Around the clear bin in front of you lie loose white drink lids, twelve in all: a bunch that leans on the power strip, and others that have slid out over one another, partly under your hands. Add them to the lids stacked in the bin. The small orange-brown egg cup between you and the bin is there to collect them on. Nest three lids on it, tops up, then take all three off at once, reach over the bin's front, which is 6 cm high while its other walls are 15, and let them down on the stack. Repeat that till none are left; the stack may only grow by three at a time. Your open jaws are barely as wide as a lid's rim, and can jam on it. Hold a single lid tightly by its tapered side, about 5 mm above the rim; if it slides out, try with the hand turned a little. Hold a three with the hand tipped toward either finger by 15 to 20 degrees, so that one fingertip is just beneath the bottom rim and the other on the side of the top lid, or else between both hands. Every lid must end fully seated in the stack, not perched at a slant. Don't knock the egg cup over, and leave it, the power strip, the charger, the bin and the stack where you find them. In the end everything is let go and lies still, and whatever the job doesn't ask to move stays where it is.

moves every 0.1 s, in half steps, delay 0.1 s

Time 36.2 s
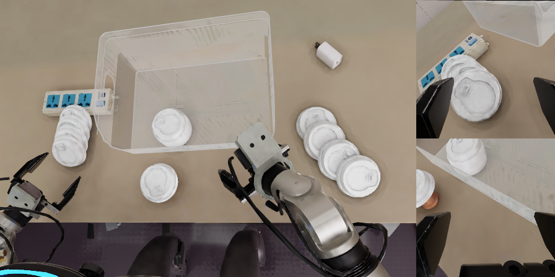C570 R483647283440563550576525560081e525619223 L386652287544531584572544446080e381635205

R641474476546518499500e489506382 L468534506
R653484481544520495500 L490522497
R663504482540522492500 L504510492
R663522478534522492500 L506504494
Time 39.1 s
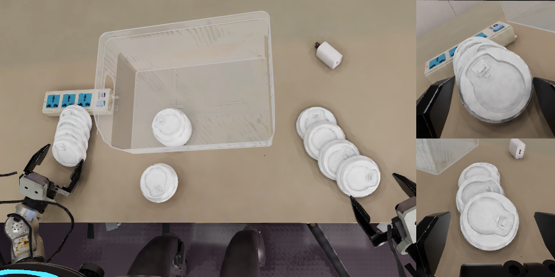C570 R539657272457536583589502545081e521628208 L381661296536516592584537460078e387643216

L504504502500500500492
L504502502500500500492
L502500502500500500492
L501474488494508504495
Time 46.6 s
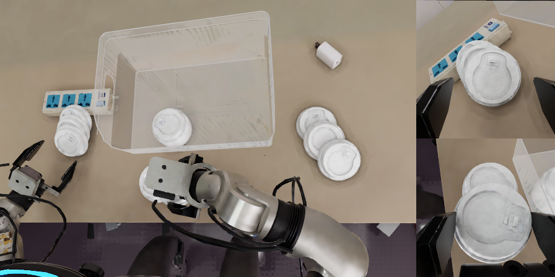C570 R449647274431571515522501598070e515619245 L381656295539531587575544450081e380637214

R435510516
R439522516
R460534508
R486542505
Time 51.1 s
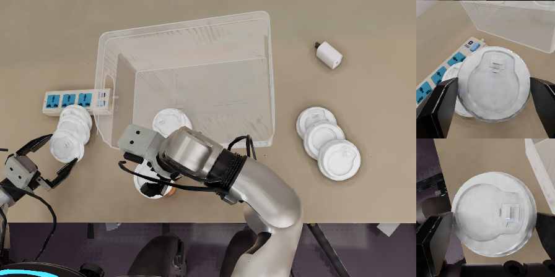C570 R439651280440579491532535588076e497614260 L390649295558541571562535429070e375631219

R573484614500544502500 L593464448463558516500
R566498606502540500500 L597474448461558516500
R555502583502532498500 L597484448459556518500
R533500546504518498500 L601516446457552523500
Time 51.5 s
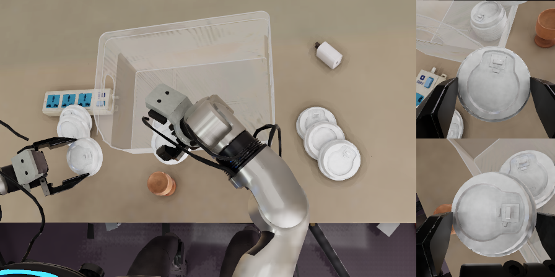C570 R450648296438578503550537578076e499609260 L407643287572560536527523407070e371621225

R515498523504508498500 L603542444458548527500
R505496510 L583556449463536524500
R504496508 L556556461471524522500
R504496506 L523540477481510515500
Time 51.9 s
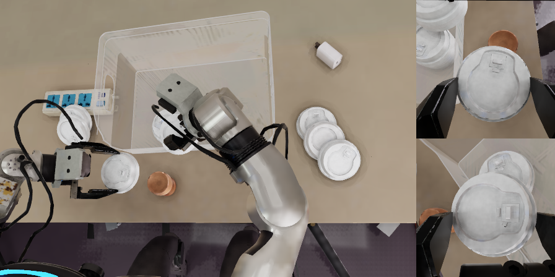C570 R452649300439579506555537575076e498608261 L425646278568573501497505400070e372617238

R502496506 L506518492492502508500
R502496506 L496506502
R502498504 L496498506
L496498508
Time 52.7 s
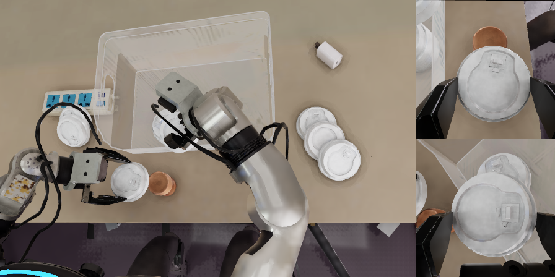C570 R453648300439579507555535576076e498608261 L426650276564576495494499400070e373618241

hold
hold
hold
R481504517500508500500 L524500499
R462508532500518500500 L550502497
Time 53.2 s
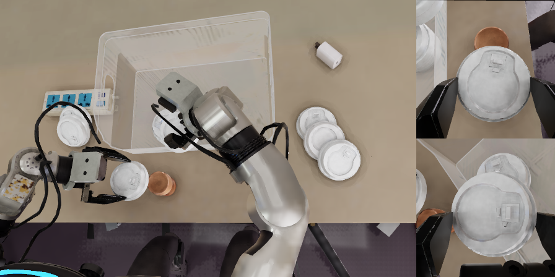C570 R452648301439579508555535576076e497608261 L427650277565576496494499400070e374618241

R450514543500524500500 L568510492
R451518545500526502500 L570520490
R470528532500518502500 L544532491494500502500
R489536519500510500500 L518542493
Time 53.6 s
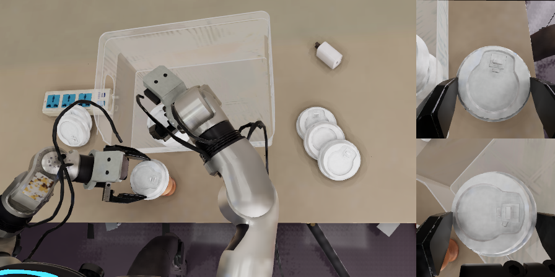C570 R444651307440579514563536569076e488609263 L438650276566575496493500400070e378622247

R503534510 L498542496
R498532500 L500534498
R500520498500498498514 L500520498500502502514
R498510496500498498507 L502512496500502502512
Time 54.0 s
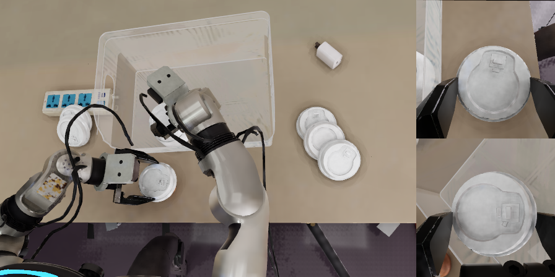C570 R443656309441579517566536566076e485610263 L439656276565576495494499400072e379624247

R498506496500498498505 L500506496500500502508
R498506496 L500504496
R504506492 L480486495
R511506487 L460470496
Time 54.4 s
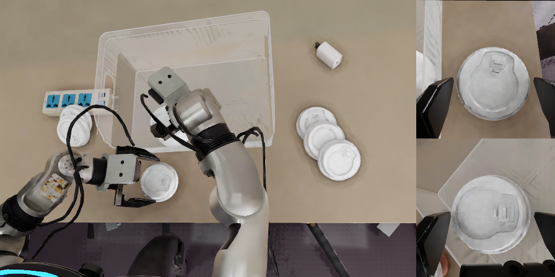C570 R444657309441579517566535566081e486611263 L439656276564576496494499400081e379624246

R515476479504498506500 L426446502512486493500
R510446473509498512500 L408436505521470485500
R520428459517498517500 L399440520535454478500
R527428448525498521500 L404440540548450473500
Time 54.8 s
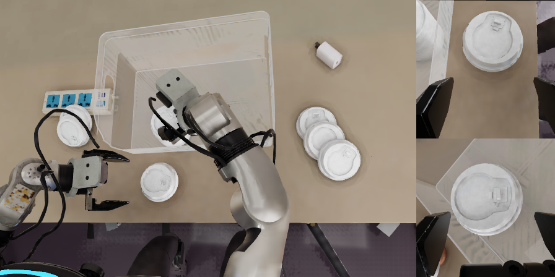C570 R449654306440578521567533567081e495614260 L423652276565576508509503400081e372619235

R568444436531502514500 L403456560557444475500
R592452428535504510500 L394468574557440479500
R614460427536506504500 L389492579553438481500
R612460431538506504500 L386510575547438483500
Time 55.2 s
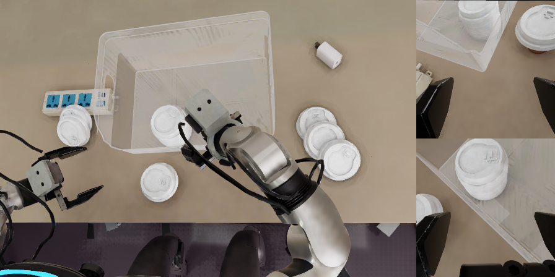C570 R465649295439571535569526567081e514619245 L407647285566556550545524414081e372624218

R615462441540506504500 L384528573541440484500
R619464451544506501500 L382538573537442484500
R631470472548508499500 L409546556523462491500
R636472488552508497500 L436554536510482495500
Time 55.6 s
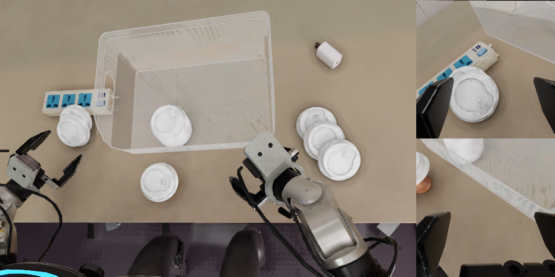C570 R488649281441564549573517566081e527616219 L387650299547531583575535444081e378635217

R647486509552510495500 L469538514
R657504517548512491500 L488522501
R655530513538512492500 L502510494
R650550503527512490500 L506504496
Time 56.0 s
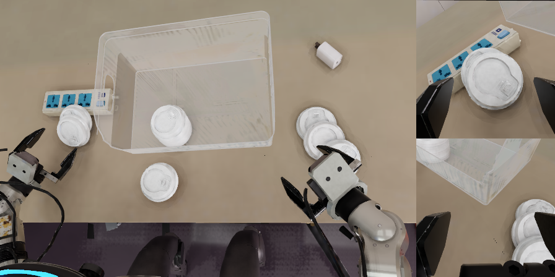C570 R512648282445547569577499563081e526618207 L381656303542529586578537449081e380638222

R610560491512508493500 L506504496
R577566481500506494500 L506502498
R539546478494502496500 L504502498
R519528483
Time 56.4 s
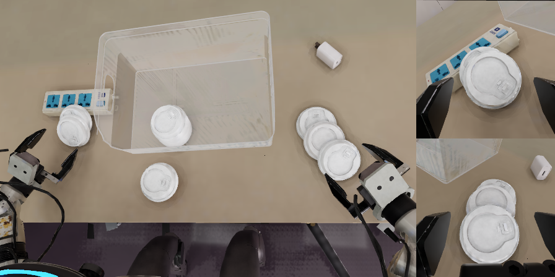C570 R529655283449541575580490559081e523626214 L381656302543530586578537449081e380638222

R505512486
R504506492
R502506492
R502506492
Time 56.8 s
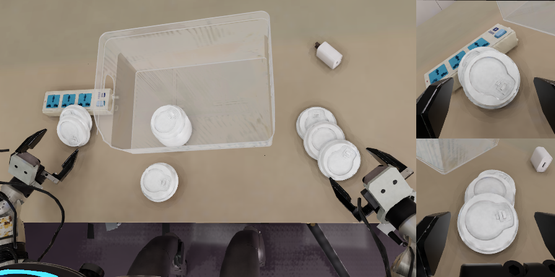C570 R530657282449543575580490560081e523627215 L381656302543530585577537448081e380638221

R502504494
hold
hold
hold
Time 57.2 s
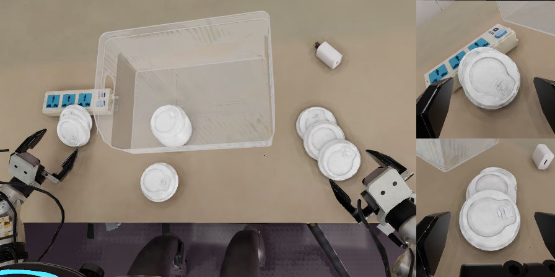C570 R530658281449543574580491560081e523627215 L381656302543530585577537448081e380638222

hold
L505512520498490496500
L510526539495480490500
L511536543496484492500
L506538532496492496500
L499530516
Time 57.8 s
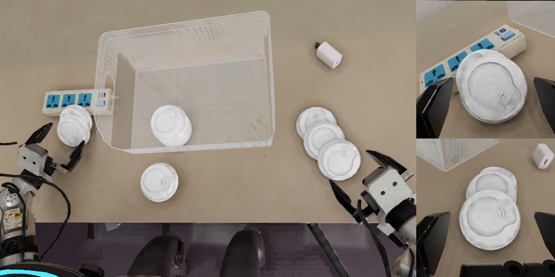C570 R530658281449544574580491560081e523627214 L383659308538528588583532454081e382640225

L500516506
L502506502498500502495
L504500504500502502495
L504500504500502502492
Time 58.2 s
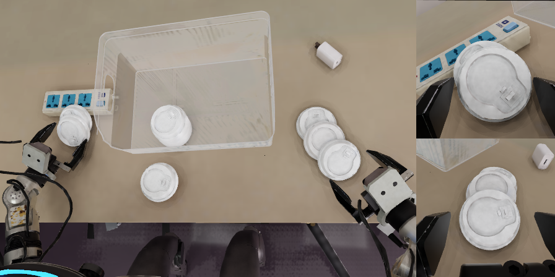C570 R530658281449544574580491560081e523626214 L382662309537530588583531455078e383640227

L504500504500500502492
L502500502500500500492
L502498502500500500492
L501474490496506502495
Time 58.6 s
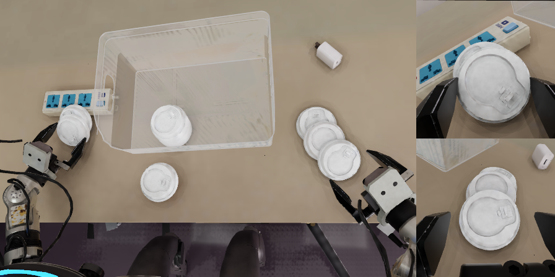C570 R530658281449544574580491560081e523626214 L382662309537530588583532454070e383640227

L501450478494512502495
L518428465486526507506
L536424460481538509500
L563432446473550514500
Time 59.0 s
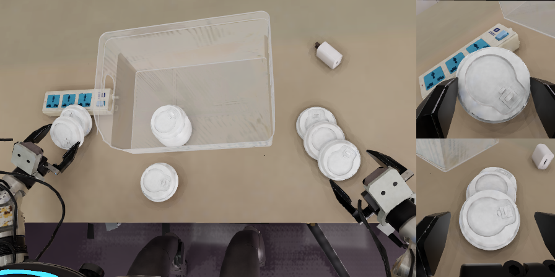C570 R530658281449544574580491560081e523626214 L384655305544537581576533444070e378635224

L578442435469554514500
L590450427465558516500
L594454426465558516500
L596470428465558516500
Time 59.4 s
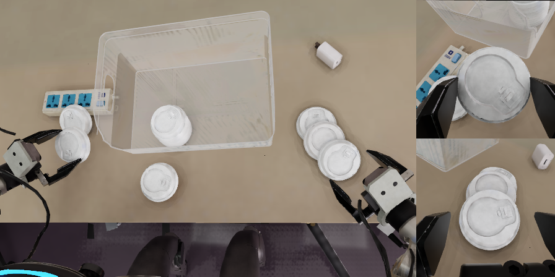C570 R530658281449544574580491560081e523626214 L397645294562557554548526417070e372624224

L600484428465558516500
L604514434463556516500
L607540440461554518500
L585552451465542514500
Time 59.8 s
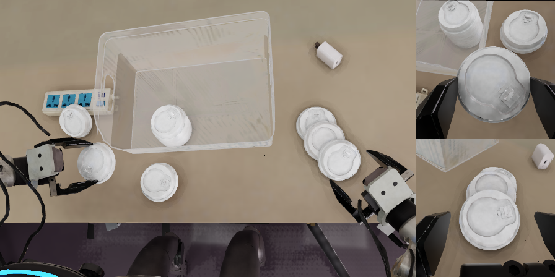C570 R530658281449544574580491560081e523626214 L416642283568571518512514402070e370616232

L560554460471530514500
L525538476483514509500
L508518492492504504500
L496506500
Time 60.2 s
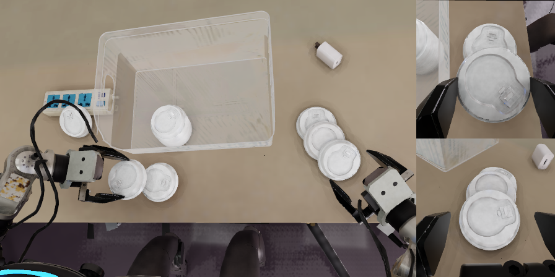C570 R530658281449543574580491560081e523626214 L426648276565576495493500400070e373617241

L498500504
L498500504
L498500506
L498498506
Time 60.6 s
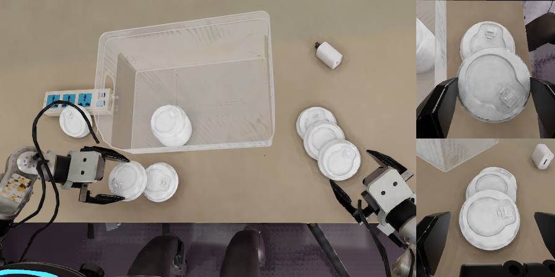C570 R530658281449543574580491560081e523626214 L426649276565576494493499400070e373617241

L498498504
hold
hold
hold
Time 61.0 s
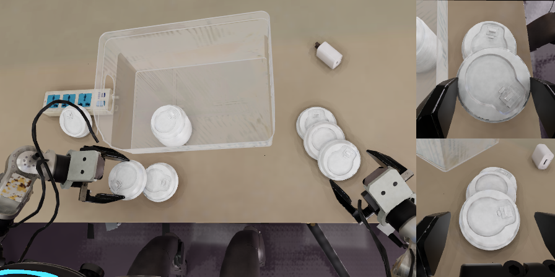C570 R530658281449543574580491560081e523627215 L426649277565576495494499400070e374618241

hold
R491518515500500498500 L524502501
R482534529500500496500 L548504499502500502500
R482548527 L570512496
R489552513496498496500 L572520492
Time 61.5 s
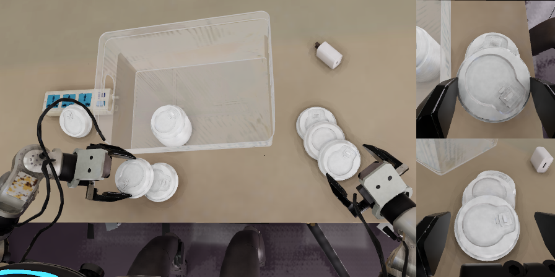C570 R529660285450542576580490559081e522628217 L432648277566575496494500400070e375619244

R494536502 L548534493
R496522496 L520542493
R494512496496498498495 L502540498
R494508498496498498495 L502532498
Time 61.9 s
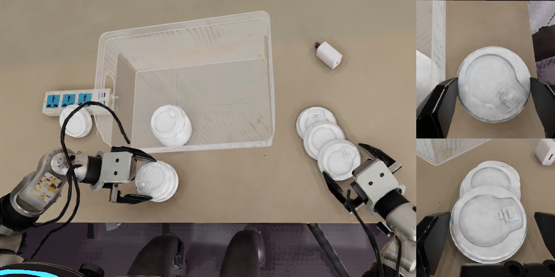C570 R528664286451543575580489559081e521630220 L439653276565576496494499400070e379623248

R494508498496498498492 L502518498502502502514
R494506498498498498492 L504510498502502502512
R498504498498498498492 L504504498502502500508
R498502500500498500492 L504502498
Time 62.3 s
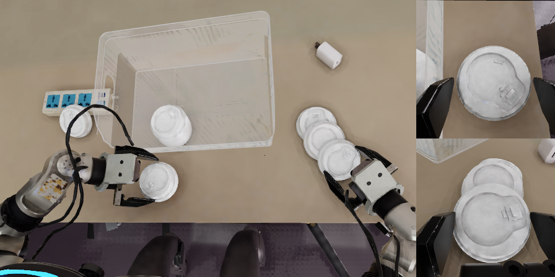C570 R528665286451544575580489559071e521630220 L439656277564577496495500400080e379624247

R500472494498496498492 L480482497
R503444488498492498495 L458462501
R471424486496486498495 L418448507512482491500
R439420490498480498506 L397444512521466479500
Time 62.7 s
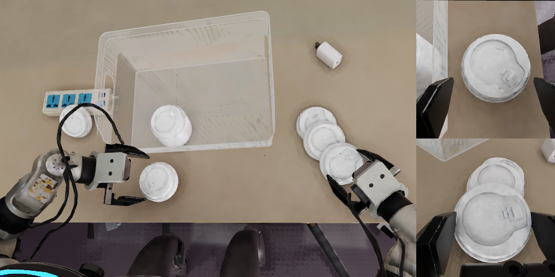C570 R528661283449549571577489563070e523627216 L433653277563578499497502400081e376622243

R389432481494476496500 L384446529534452472500
R356440479496474496500 L391438551548448467500
R334444474496472496500 L392454573552442469500
R332446474496472496500 L393470583550440471500
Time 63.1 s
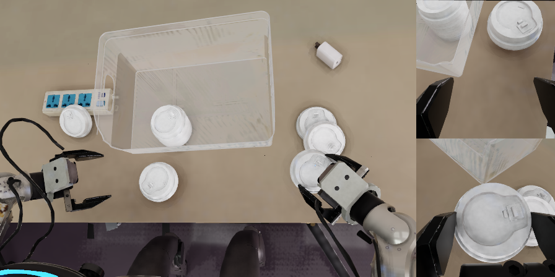C570 R510652279442555560567491573070e526618208 L413649280570566529528512405081e370620224

R334452470494472494500 L393496593547440475500
R336462466492472494500e508484542 L393518595539438476500
R336476466486470493500e505498586 L396536596535440476500
R336494464479466491500 L397548594531442476500
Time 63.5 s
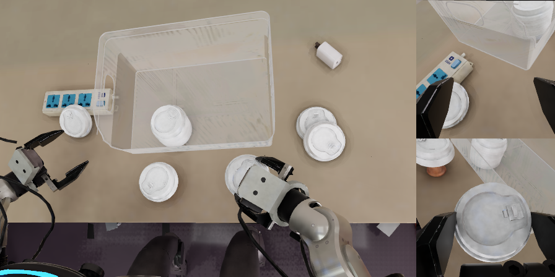C570 R481643276434558549552489584070e527613213 L395647297561539569564527428081e375630221

R356528471469462486500 L418556569519462487500
R374556477463458480500 L441558544508482496500
R417564491467468480500 L471542516
R450556501475478481500 L490524501
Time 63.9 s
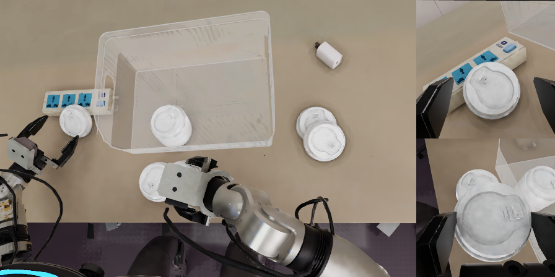C570 R454642273428565525528495596070e521617237 L381655310546526585580529448081e380637230

R482534507487490489500 L504510496
R492512506496496496500 L506502498
R500502506 L506502498
R498496506 L508500500
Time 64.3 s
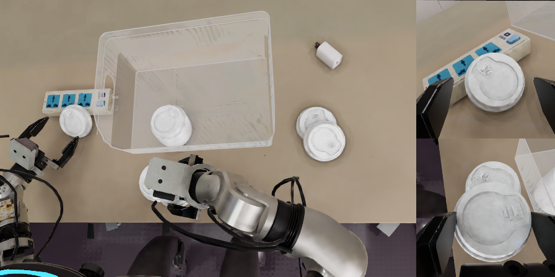C570 R450648273431571513521502598070e516619244 L380657310546527585580529448081e381637232

R498496506 L506500500
R498496506 L504498500
R498496506
R498496504
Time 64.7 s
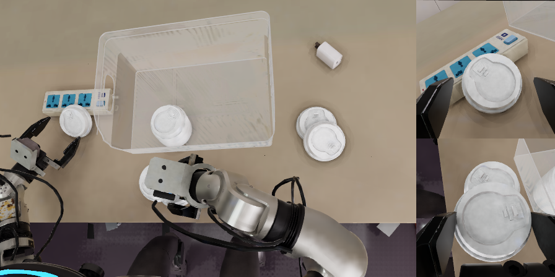C570 R450648273431571514522502598070e516619244 L381657310547527584579529447081e381637232

R498496502
R498496502
hold
hold
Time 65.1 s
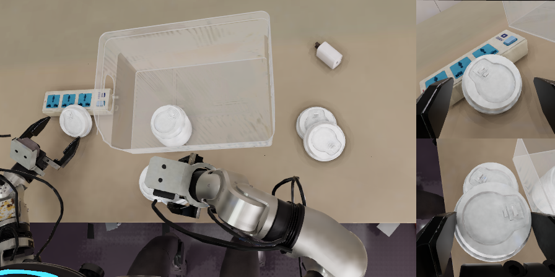C570 R450648274431571514522502598070e515619245 L381657310547527584579529447081e381637232

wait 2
R476500507
R453502513502500498500
R437512516
R439524514500502494500
R462536508
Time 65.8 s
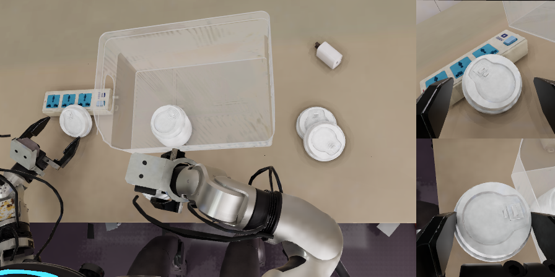C570 R440647276430570515521499598070e509621250 L381657310547527584579529447081e381637232

R488544505
R504540504
R502534500
R502520500500500498514
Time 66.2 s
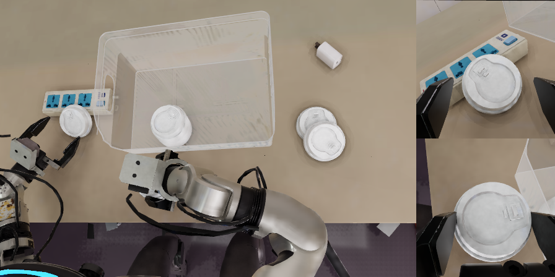C570 R437653277431571516522499598070e505624252 L381657310547527584579529447081e381637232

R502512498500500498513
R502506498500500500509
R502504496
R517494491488500497500
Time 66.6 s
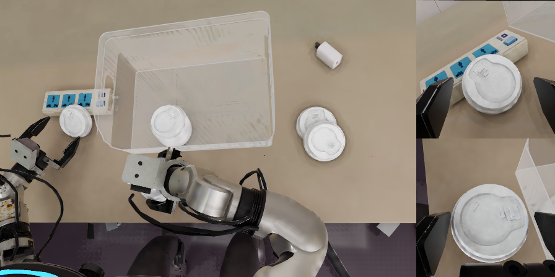C570 R437654278431571516522499597081e505624251 L381657310547527584579529447081e381637232

R535484486473502492500
R545490483451504487500
R543502485437506486500
R533510488443508487500
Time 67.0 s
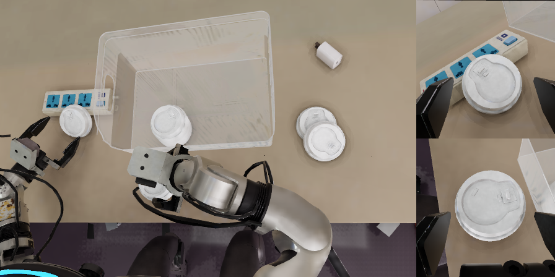C570 R443653277436576505524513596081e506621253 L381657310547527584579529447081e381637232

R525512488455508489500
R513510487474504494500
R504504492486500499500
R500502492494498500500
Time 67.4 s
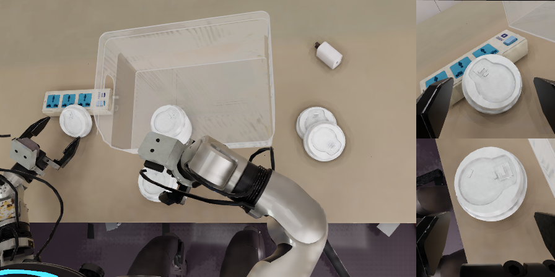C570 R447654276440580491530533590081e505617255 L381657310547527584579529447081e381637232

R498500496
hold
hold
hold
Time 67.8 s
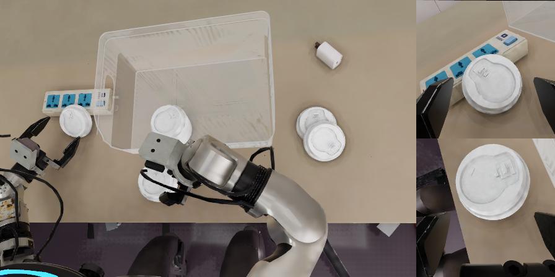C570 R447654275440579489529534589081e504617255 L381657310547527584579529447081e381637232

hold
R482510501 L507514516496494504500
R466520504 L514526533494490506500
R462520508 L514534535494492506500
R471516514 L508536526496496504500
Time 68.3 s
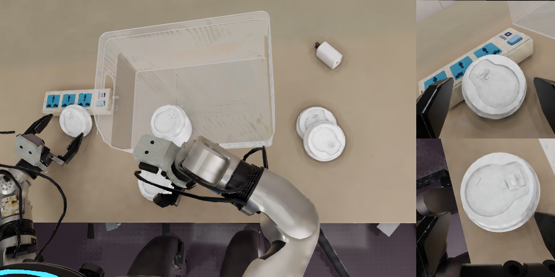C570 R442656275439578487527536589081e502618256 L382659313543528586581530449081e382638233

R477510515 L501528510
R477506515 L502516504
R487504513 L504506502498502502495
R496504508 L506504502498502500495
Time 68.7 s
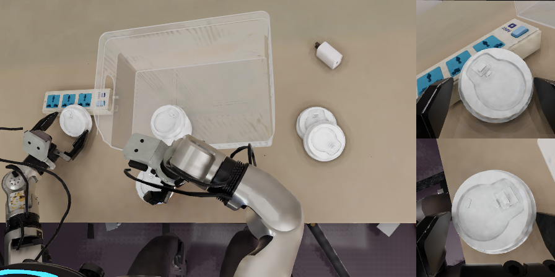C570 R437657276439578487528536589081e497619258 L382663315541530586582530450080e383638236

R504504506502502498495 L506502504500502500492
R502502504502500498495 L506500504500502500492
R502502504502500498492 L504500502500502502492
R502502504502500498492 L504500500500502500492
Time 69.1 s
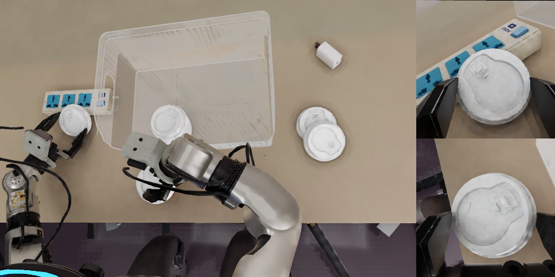C570 R437657277439579487528536589077e496619258 L382663315541530586581530450071e383638237

R502502504502502500495 L504482492498504502492
R502500504502502500495e506490502 L501466484498506502495
R504478506502502500506e506476506 L510438473492518504506
R506456504 L518418469486528505500
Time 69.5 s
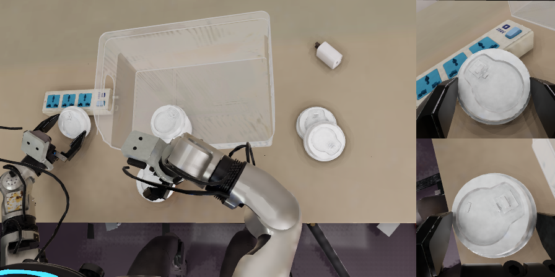C570 R438657278440579490529534590076e497618259 L383660313544534583579531446069e381636234

R520446525496512502500 L549412441479544509500
R535448552496522502500 L573420415473554512500
R557464589496536504500 L594430398469560512500
R569480610496544504500 L600434400469562512500
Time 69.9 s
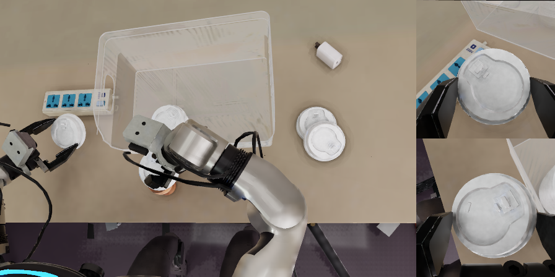C570 R442650284440580494537534587076e498612260 L391648302560549563558527423070e374628229

R564494600500540502500 L607462405469562512500
R551498577500530500500 L609484411469562514500
R529498542502516500500 L612522423467560514500
R515498521502508500500 L612546433467556514500
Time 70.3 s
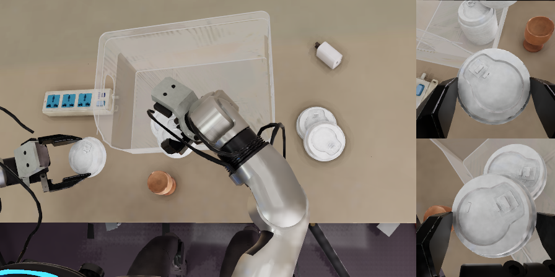C570 R452648299440579506554535577076e498608261 L410641286573564526522515404070e371620229

R502496504 L589554449471544512500
R500496502 L562552460477532511500
R500496502 L527534478485514509500
R500496502 L508518492492504504500
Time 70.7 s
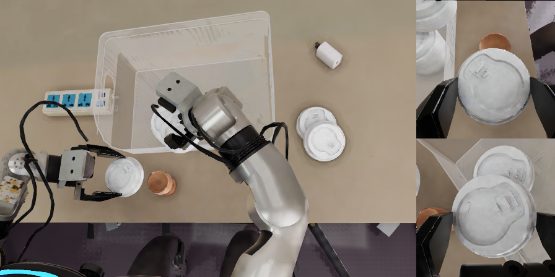C570 R453648300440580507555535576076e498607261 L426648277572569497494501400070e373620238

R500496502 L498506500
L496500506
L496498506
L496498506
